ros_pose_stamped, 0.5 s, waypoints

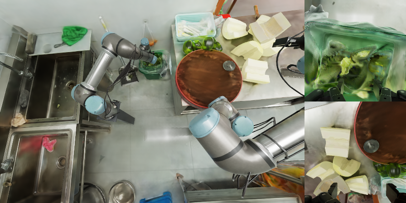R 375 -512 430, 50 -1 -87, 0 100 -1, 87. L 734 266 -322, 12 -3 -99, -26 96 -6, 57. Camera -118 3 980, 24 11 -96, 16 -99 -7
right_pose: {position: {x: 0.3745, y: -0.5118, z: 0.4302}, orientation: {x: -0.003, y: 0.966, z: -0.005, w: 0.257}}
right_gripper: {position: 0.0873}
left_pose: {position: {x: 0.7339, y: 0.2657, z: -0.3222}, orientation: {x: -0.133, y: 0.989, z: -0.022, w: 0.056}}
left_gripper: {position: 0.0575}

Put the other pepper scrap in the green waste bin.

left_pose: {position: {x: 0.7054, y: 0.4151, z: -0.1540}, orientation: {x: -0.227, y: 0.972, z: -0.005, w: 0.053}}
left_gripper: {position: 0.0579}
